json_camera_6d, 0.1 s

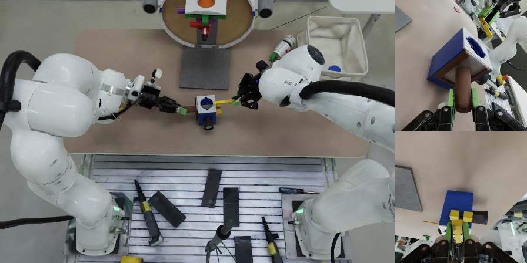R 140 -113 1183, -53 30 79, 11 95 -29, 15. L -52 -80 1249, 94 30 15, 4 34 -94, 25. Camera 1165, -1 -42 -91
{"right": {"position": [0.140, -0.113, 1.183], "rotation": [0.840, 0.064, 0.538, 0.112, 0.951, -0.288], "gripper": 0.015}, "left": {"position": [-0.052, -0.080, 1.249], "rotation": [0.330, -0.893, -0.306, 0.040, 0.337, -0.941], "gripper": 0.025}}

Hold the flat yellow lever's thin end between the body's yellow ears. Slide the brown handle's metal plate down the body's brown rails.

{"right": {"position": [0.140, -0.113, 1.183], "rotation": [0.840, 0.064, 0.538, 0.111, 0.951, -0.287], "gripper": 0.000}, "left": {"position": [-0.052, -0.080, 1.249], "rotation": [0.329, -0.893, -0.306, 0.041, 0.337, -0.940], "gripper": 0.000}}
